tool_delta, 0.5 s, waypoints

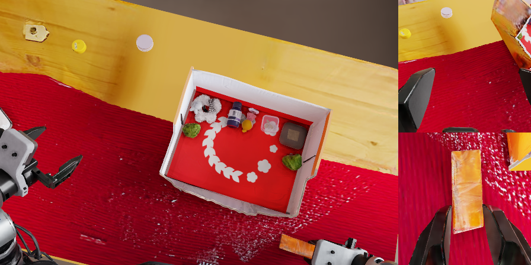R 225 826 -59, -56 80 21, 35 0 94, 27. L -246 685 131, 53 56 64, 79 -6 -61, 82. Camera 857, 0 98 22, 100 0 0

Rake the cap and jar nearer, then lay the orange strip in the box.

R624503472500517491473 L540575528452519531484
